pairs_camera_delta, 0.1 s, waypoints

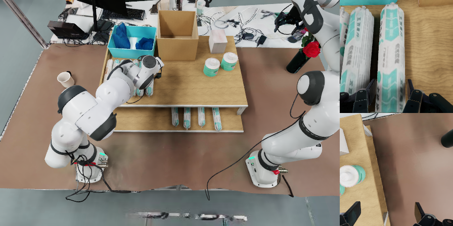R 622 -442 1039, -3 40 92, 98 21 -6, 88. L -131 -241 1287, -8 4 100, 100 6 8, 52. Camera 1223, -1 -45 -89

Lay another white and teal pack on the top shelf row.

L: position x=+5 y=-9 z=-4 rotation rx=-0.3 ry=-12.9 rz=+5.9 grip=-1
